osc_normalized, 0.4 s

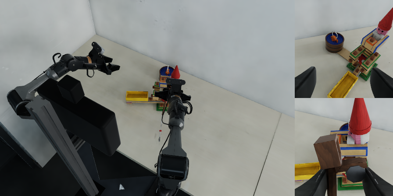R 333 -111 280, 71 48 -51, 48 -87 -16, 42. L 280 181 349, 78 -37 -50, -39 -92 8, 64. Camera -346 -411 1176, 51 33 -79, 53 -85 -1

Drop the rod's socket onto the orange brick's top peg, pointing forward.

[-0.011, 0.148, 0.071, 0.411, 0.095, -0.165, 1.00, 0.000, 0.000, 0.000, 0.000, 0.000, 0.000, -0.30]
